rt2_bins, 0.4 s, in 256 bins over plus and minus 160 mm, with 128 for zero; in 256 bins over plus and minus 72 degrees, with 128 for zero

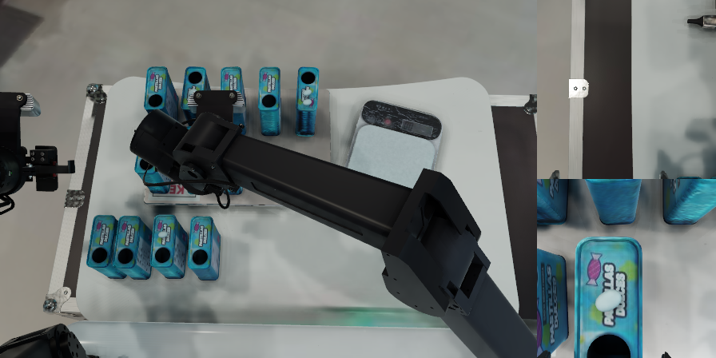R 310 105 137, 46 -1 -89, -1 -100 1, 51. L 282 373 180, 46 1 -89, 1 -100 -1, 44. Camera 0 1 872, 36 5 -93, 3 -100 -4

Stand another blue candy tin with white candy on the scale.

0 134 127 120 128 128 127 107 128 128 128 128 128 128 131
